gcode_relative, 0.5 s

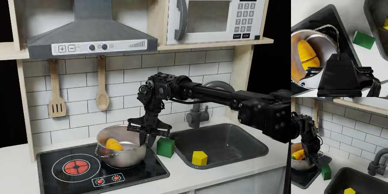R 357 63 55, 22 2 -98, -47 -87 -12, 6. Camera -193 332 420, 84 -40 -38, -42 -91 3

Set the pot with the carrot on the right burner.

G91 G1 X-0.4 Y-2.7 Z-5.3 A0.2 B0.3 C0.1 S28.2
